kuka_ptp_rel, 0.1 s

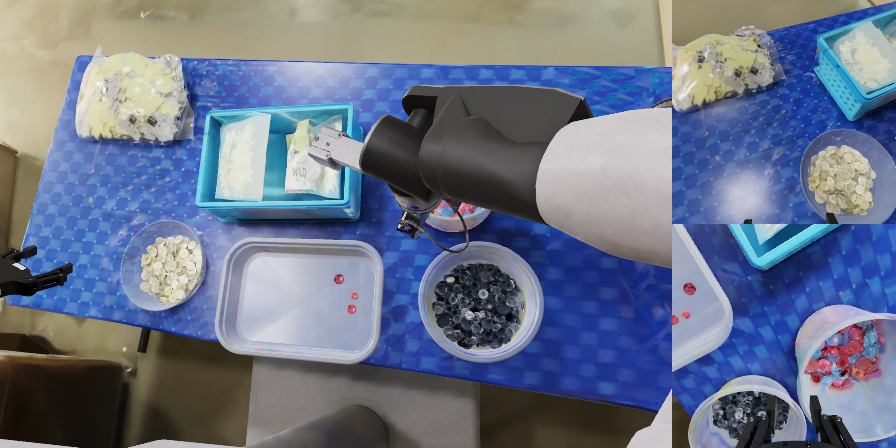R joints 64 36 -111 -88 72 54 -9, 346 -154 150, 5 -3 -100, 86 -50 5, 31. L joints 31 17 -34 -94 14 19 -57, 265 430 177, 53 -21 -82, -38 -93 -1, 70. Camera 150 -197 869, 24 22 -94, 6 -97 -22

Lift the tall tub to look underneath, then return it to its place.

R: PTP_REL {A1 1.56, A2 -0.92, A3 -2.27, A4 0.71, A5 2.02, A6 -1.42, A7 -0.04}
R: GRIP(31.8)
